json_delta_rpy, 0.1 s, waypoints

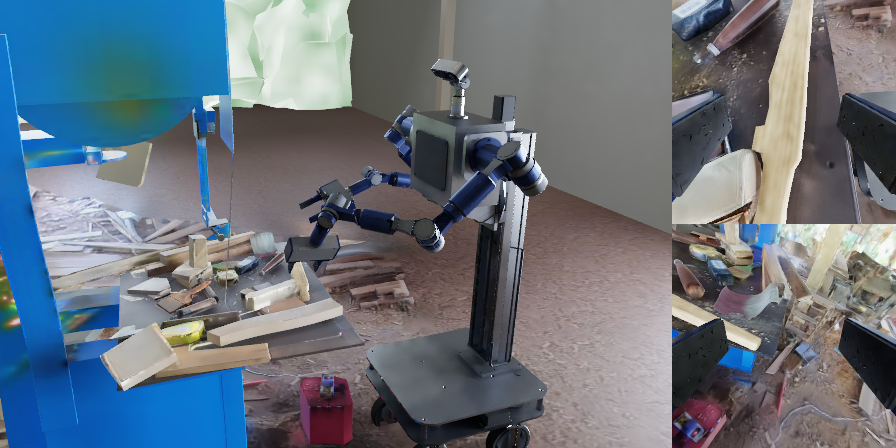R 388 -405 115, 93 -1 -36, 10 -95 31, 86. L 532 -4 73, 4 -66 -75, -100 2 -7, 78. Camera 1030 1677 860, -32 -88 -34, -94 34 0

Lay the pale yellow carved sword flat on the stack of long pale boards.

{"right": {"position": {"x": 0.0, "y": 0.4, "z": 0.0}, "rotation": {"roll": -0.1, "pitch": 0.0, "yaw": 0.1}}, "left": {"position": {"x": 5.3, "y": -17.7, "z": 0.3}, "rotation": {"roll": 0.9, "pitch": 0.6, "yaw": -3.7}}}
